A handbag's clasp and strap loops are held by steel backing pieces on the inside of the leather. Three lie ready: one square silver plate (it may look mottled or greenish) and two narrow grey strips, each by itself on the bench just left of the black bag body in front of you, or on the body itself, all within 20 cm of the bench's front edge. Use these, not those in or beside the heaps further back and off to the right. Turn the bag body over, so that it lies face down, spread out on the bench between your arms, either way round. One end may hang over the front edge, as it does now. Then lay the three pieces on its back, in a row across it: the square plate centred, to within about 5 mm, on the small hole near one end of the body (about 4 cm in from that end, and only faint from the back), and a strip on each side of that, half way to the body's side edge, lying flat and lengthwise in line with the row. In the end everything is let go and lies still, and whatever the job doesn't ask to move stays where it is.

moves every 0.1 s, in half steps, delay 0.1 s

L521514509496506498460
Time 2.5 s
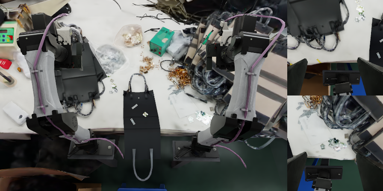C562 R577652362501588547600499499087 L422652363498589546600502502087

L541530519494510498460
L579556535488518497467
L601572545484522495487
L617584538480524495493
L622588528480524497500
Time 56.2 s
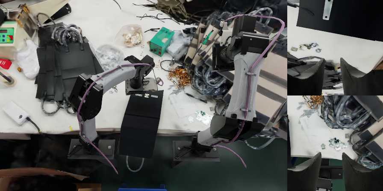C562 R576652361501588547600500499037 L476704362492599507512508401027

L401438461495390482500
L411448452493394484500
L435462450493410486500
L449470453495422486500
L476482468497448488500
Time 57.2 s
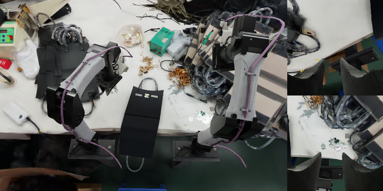C562 R576652361501588547600500499037 L453691354497600500579502439027

L499496492500492496500
L500496494
L500498496
hold
hold
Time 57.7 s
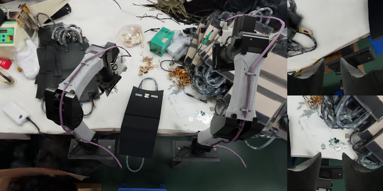C562 R576652361501588547600500499037 L453690353499600499581500442027

hold
hold
hold
hold
hold
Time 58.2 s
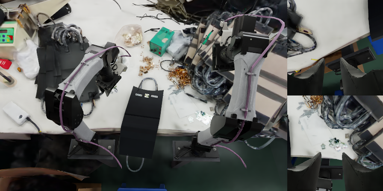C562 R576652361501588547600500499037 L453690352499600499582500442027

hold
hold
hold
hold
hold
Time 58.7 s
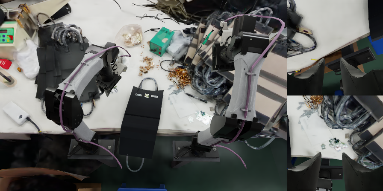C562 R576652361501588547600500499037 L453690352499600499582500442027

hold
hold
hold
hold
hold
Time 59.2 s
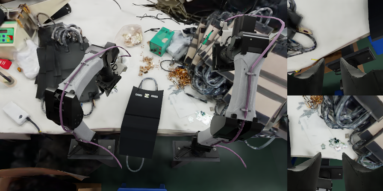C562 R576652361501588547600500499037 L453690352499600499582500442027

done
